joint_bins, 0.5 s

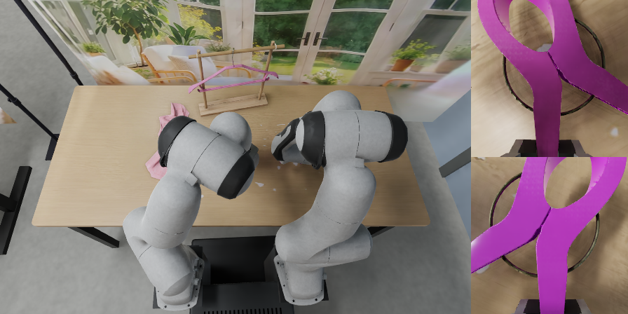R joints 0 15 -5 -153 8 168 9, 405 -271 65, -1 1 -100, 41 -91 -1, 12. L joints -55 26 21 -140 -30 162 71, 409 -3 50, 0 0 -100, -54 -84 0, 12. Camera -143 22 1154, 45 -2 -89, -4 -100 0

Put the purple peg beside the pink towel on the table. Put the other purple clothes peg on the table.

123 144 136 132 130 141 125 22 132 140 119 134 117 134 134 19
